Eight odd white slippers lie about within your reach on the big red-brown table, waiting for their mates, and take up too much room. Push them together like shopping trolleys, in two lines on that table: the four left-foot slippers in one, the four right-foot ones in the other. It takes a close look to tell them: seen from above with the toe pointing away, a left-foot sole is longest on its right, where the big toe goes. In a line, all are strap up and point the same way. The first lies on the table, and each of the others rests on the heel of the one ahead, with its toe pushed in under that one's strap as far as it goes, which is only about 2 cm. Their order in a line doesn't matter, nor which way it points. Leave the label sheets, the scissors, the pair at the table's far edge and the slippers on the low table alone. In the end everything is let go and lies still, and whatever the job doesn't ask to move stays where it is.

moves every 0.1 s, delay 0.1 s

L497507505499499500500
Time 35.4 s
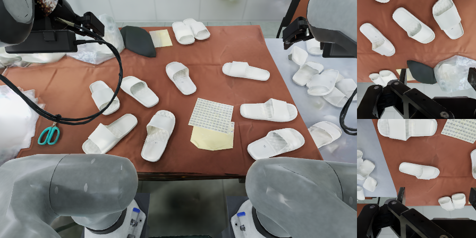C554 R581580364501587549400499503087e560538214 L438578368502586551400502501087e446538217

L494514510498498500500
L487527524496495500500
L482533533495493501500
L476543543492491501500
L473546547491489500500
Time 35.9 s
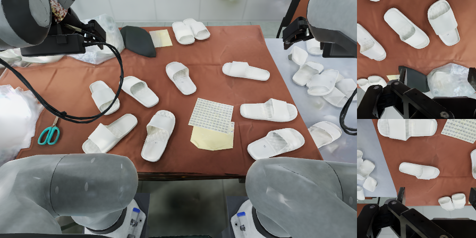C554 R581580364501587549400499503087e560538214 L432590378499589545400502492087e447527231

L471550547491489499500
L473550545492489499500
L474551541491489499500
L475551540491489499500
L475552538491489498500
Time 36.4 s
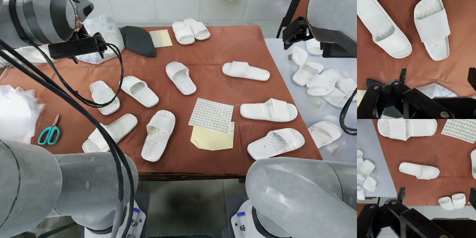C554 R581580364501587549400499503087e560538214 L416620401493596526405501469087e445512278

L476551536492489497500
L477551533492489497500
L477551532492489497500
L478551528491489496500
L478548527491489495500
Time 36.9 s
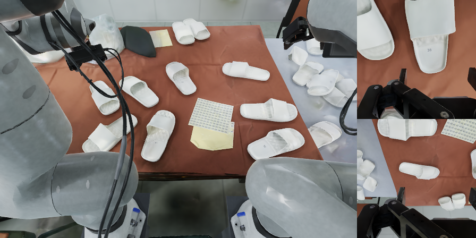C554 R581580364501587549400499503087e560538214 L404648417495599510413500450087e441521315

L482541522493490496500
L486535518494492497500
L493525511496495497500
L495519508498497498500
L498509503
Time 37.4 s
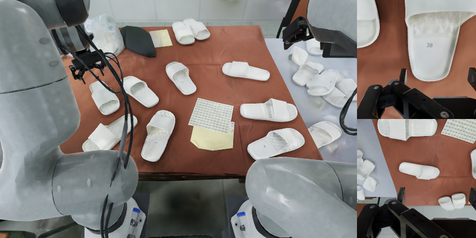C554 R581580364501587549400499503087e560538214 L396665425499600500421499439087e437533333

L500502501
L501499501
hold
hold
hold
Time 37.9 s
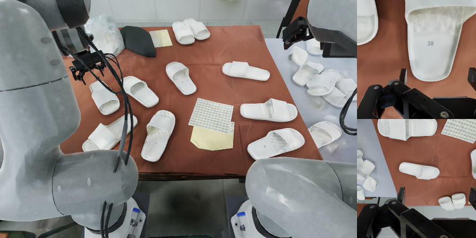C554 R581580364501587549400499503087e560538214 L396666425499600500421500439087e436535335

L501509500
L502518500
L501524501
L501523501
L500517501
L499513502
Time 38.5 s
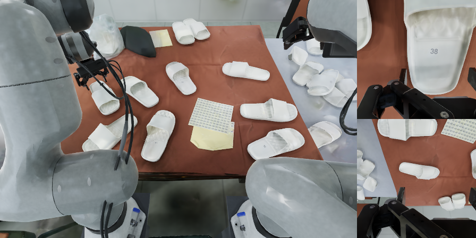C554 R581580364501587549400499503087e560538214 L397676424500600500421499439087e435539338

L499508502
L500505502
L500501501500500500460
L500499501500500500460
L500498501500500500460
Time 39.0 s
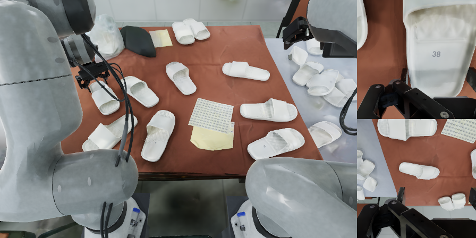C554 R581580364501587549400499503087e560538214 L397678425500600500421500439080e435540339

L500498500500500500460
L504486502500505500460
L508474504500509500460
L520460508499519500460
L527457511499528500490
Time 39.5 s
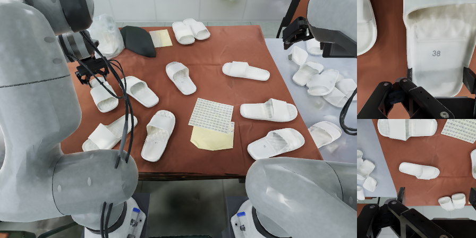C554 R581580364501587549400499503087e560538214 L401669427500600500412500452071e436537336

L537457517500536500490
L540459519500542500490
L543472520499544500490
L542485520499544500490
L541497521500544500490
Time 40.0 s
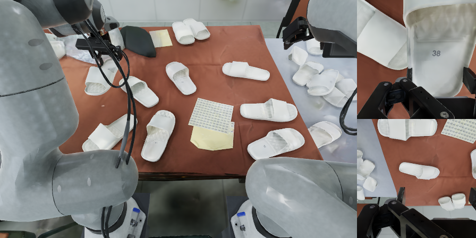C554 R581580364501587549400499503087e560538214 L423651437500600500404500528071e440532333

L542500522500544500490
L542503522500544500490
L541506522500543500490
L541519522500543500490
L541529522499544500490
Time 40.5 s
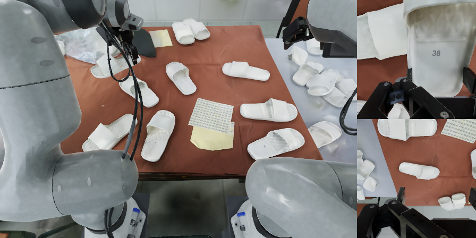C554 R581580364501587549400499503087e560538214 L443654448500600501450500586071e442538339

L536533520499538500490
L530530518500531500490
L518521512501521501490
L512517508501512501490
L504509504500506501490
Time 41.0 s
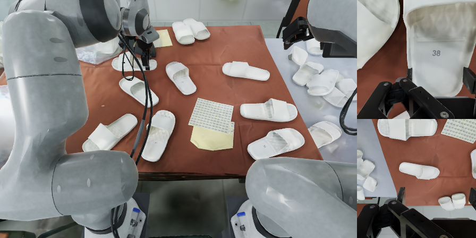C554 R581580364501587549400499503087e560538214 L460670456500600500506500600071e444552349

L501501502
L499498501
hold
hold
hold
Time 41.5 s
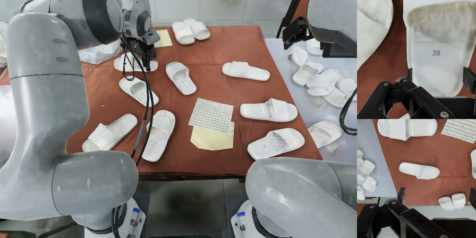C554 R581580364501587549400499503087e560538214 L460670456500600500508500600071e444554350

L500505500
L501511500500500501490
L500515500
L500515502
L499510502
L499508502
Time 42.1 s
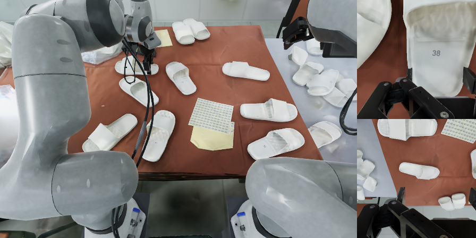C554 R581580364501587549400499503087e560538214 L460677456499600499508501600071e445556351

L500505501500500501516
L500503501500500501516
L503489499500495500516
L506476496500490500511
L516463487500479500500
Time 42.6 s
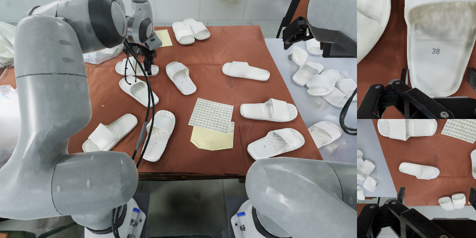C554 R581580364501587549400499503087e560538214 L461673456499600500501500600087e447554350

L525461480500469500500
L534468473500459501500
L537472471500453501500
L539484470500451501500
L538491471501451500500
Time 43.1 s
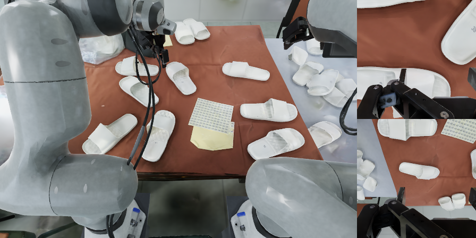C554 R581580364501587549400499503087e560538214 L479656444499600499431500573087e455540340

L537500472501450500500
L536501473501452500500
L522500483500471500500
L523502482501471501500
L525505480501458500500
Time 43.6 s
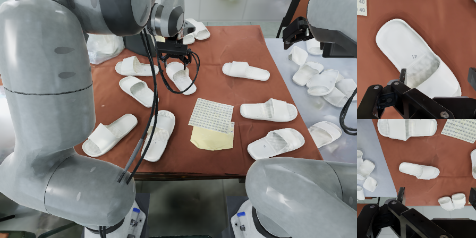C554 R581580364501587549400499503087e560538214 L494656433500600499400500507087e465534333

L525505481501471501500
L523510484501477500500
L515517488500470500500
L517523487500476500500
L516520491501486500500
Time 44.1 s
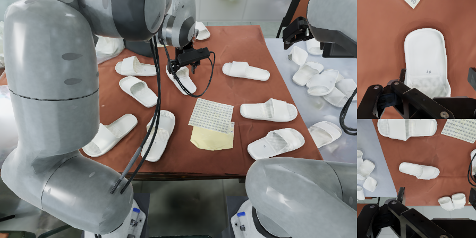C554 R581580364501587549400499503087e560538214 L508664423500600499411499455087e470533330

L502509499501493500500
L496502501
hold
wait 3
L500509500
L500518500
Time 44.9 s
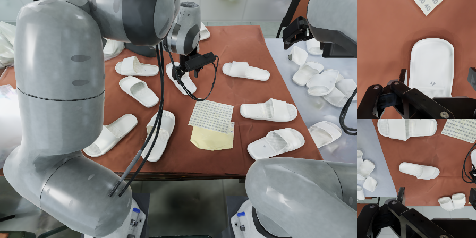C554 R581580364501587549400499503087e560538214 L508666423500600500413500450087e473535331

L501525501
L502524502
L502517501
L502514501
L501509501
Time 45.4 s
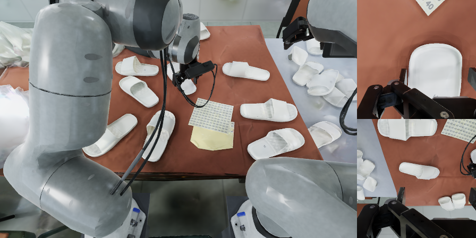C554 R581580364501587549400499503087e560538214 L508677422499600500413499450087e475540335

L502506501
L501502501500500499460
L501500501500500499460
L501499501500500499460
L501499500500501500460
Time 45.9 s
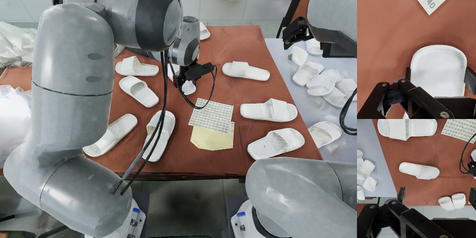C554 R581580364501587549400499503087e560538214 L508678423500600500414500450071e475540335

L499488504500496500460
L497476509500491500460
L492469521501480500460
L489472529501471501460
L485486540502463503490
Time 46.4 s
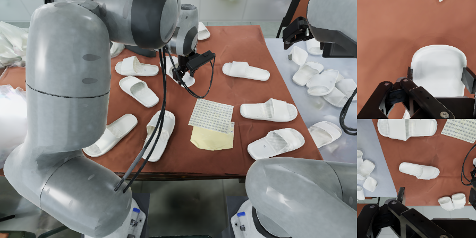C554 R581580364501587549400499503087e560538214 L506668429500600501427500432070e475539334

L484493546502457503490
L485502544501461503490
L488506536500468502490
L493509524500478501490
L496511516500487501490
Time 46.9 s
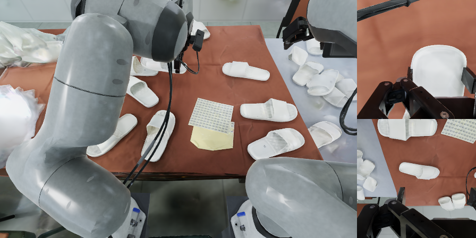C554 R581580364501587549400499503087e560538214 L498667448494600501486500401070e478550341

L499507506500494500490
L500502503
hold
hold
hold
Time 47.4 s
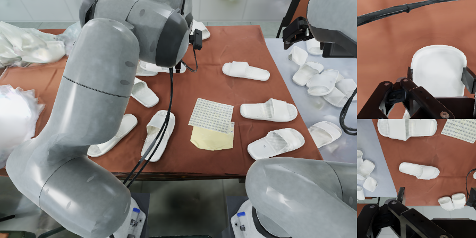C554 R581580364501587549400499503087e560538214 L497669451494600500494500400070e479555344

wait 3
L497506501
L494511501
L491515503
L490514503
L489508503
L486505503
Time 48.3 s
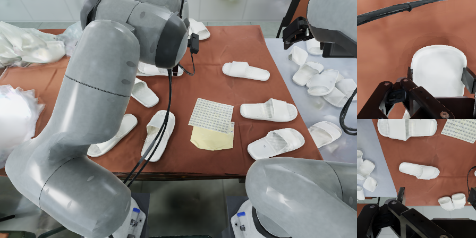C554 R581580364501587549400499503087e560538214 L492675451494600500494500400070e478556345

L484502503
L482501503
L485500503
L488500502
L492501501500500501490
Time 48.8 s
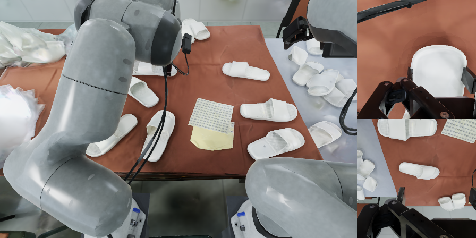C554 R581580364501587549400499503087e560538214 L485675453494600500494500400070e475556346

L495502500
L495503501500500502490
L495503501
L496503501501500502490
L497502501
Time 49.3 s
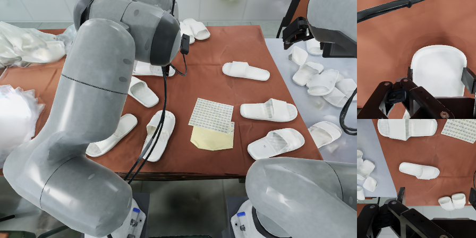C554 R581580364501587549400499503087e560538214 L482676453492600500494500400070e475556347

L497502501500500501517
L497501501500499501517
L495489495500502500517
L495478489500505500512
L490470472500512499500
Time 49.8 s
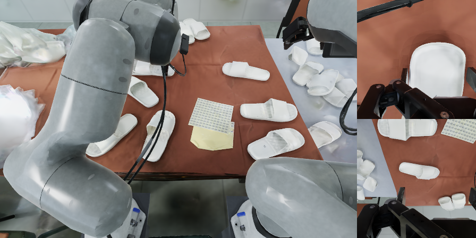C554 R581580364501587549400499503087e560538214 L481672451492600501490500400087e473551343

L485472460499517499500
L479484446499521497500
L477491440499525497500
L475499437499527497500
L476501437499526497500
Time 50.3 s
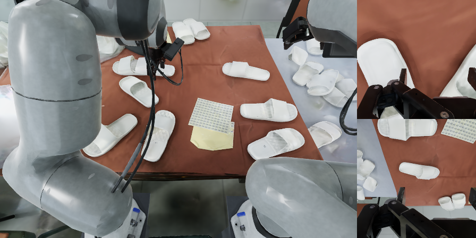C554 R581580364501587549400499503087e560538214 L471663424496600501450499413087e465531328

L480502447499522497500
L483502455499519498500
L490506472500513499500
L494509483500508500500
L498507494500503500500
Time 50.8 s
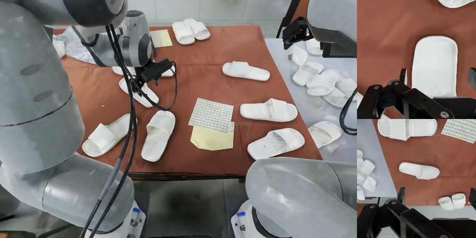C554 R581580364501587549400499503087e560538214 L464665404500600500427500432087e458521317

L500502499
L500499502
hold
hold
hold
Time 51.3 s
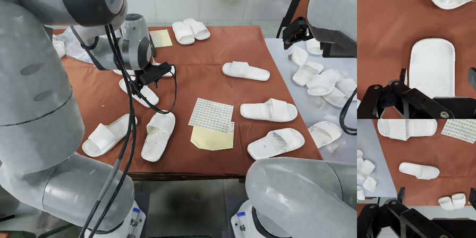C554 R581580364501587549400499503087e559537215 L463665403500600500426500432087e458522318

R500508502499503500500 L500509501
R500516505498506500500 L500519501
R501529512496514500500 L500526501
R502536517494520500500 L501524502
R501547521492527501500 L500517501
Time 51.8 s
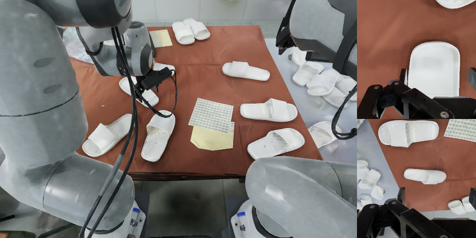C554 R581591368508590543402499522087e556531224 L464674403500600499427499432087e459525323

R500552523491531503500 L500513502
R500556523491531504500 L500509501
R499556522492531505500 L500505501
R499557520493532506500 L500501501500501500460
R498557518493532506500 L500500501500501500460
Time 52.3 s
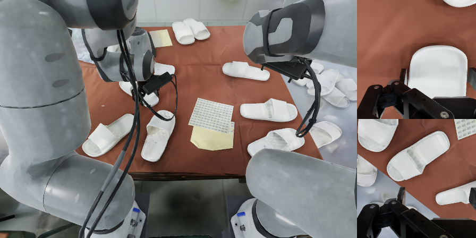C554 R580618376518596521427498569087e550516253 L464678403500600499427499432085e460527326

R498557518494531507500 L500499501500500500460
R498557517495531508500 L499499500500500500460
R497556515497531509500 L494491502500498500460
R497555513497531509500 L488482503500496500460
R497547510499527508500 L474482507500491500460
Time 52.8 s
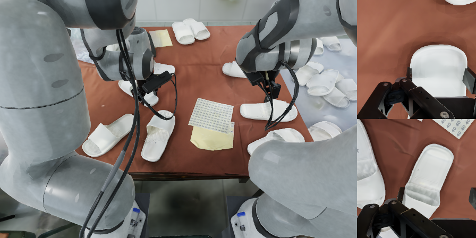C554 R578649383509600502479500598087e561512289 L462676404500600500428500431070e459527326

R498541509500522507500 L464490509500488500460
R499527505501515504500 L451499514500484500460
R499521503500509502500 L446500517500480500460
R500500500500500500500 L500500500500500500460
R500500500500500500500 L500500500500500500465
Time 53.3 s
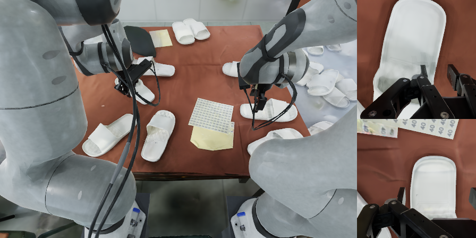C554 R577666386500600500508500600087e574517305 L441672409500600499444499417026e454526326

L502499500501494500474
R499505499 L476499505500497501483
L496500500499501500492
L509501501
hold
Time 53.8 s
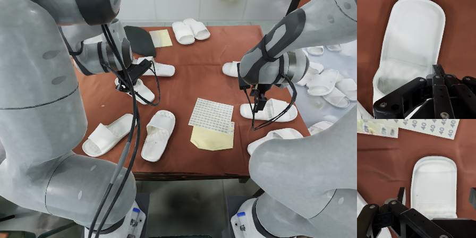C554 R577666385499600500510500600087e574517305 L443672409500600500447500415000e454526326

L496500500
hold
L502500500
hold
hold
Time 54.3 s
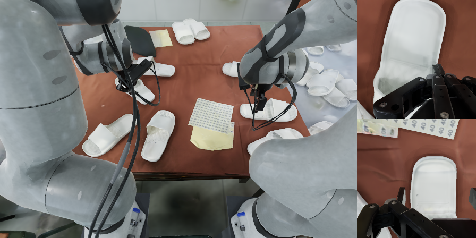C554 R577665386500600500510500600087e574517305 L442672409500600500448500415000e454526325

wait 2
L504498500500501500540
L508496499500503500540
L518492498500509500540
L524490497500512500540
L528490497500513500540
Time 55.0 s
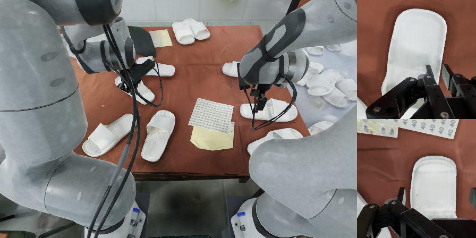C554 R577665386500600500510500600087e574517305 L449669409500600500439500421029e455525324

L526491496499513500540
L518492497499509500540
L510493498499505500540
L503496499500502500532
L501499500500501500524
